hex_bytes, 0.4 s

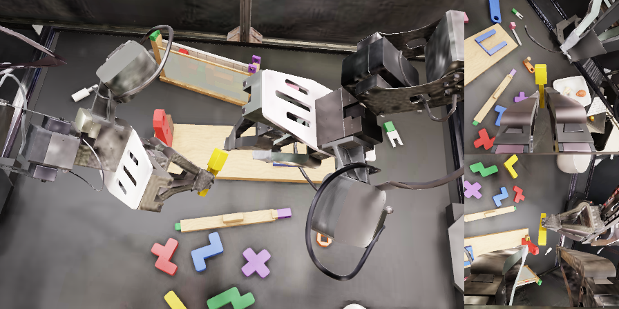R 12 390 190, -64 77 4, -77 -64 -4, 36. L -39 433 174, 76 65 5, 50 -53 -68, 4. Camera 699, -1 90 43, 100 1 0

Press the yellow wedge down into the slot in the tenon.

81880A8C87B484A8017FA8088067FA800800800FFF
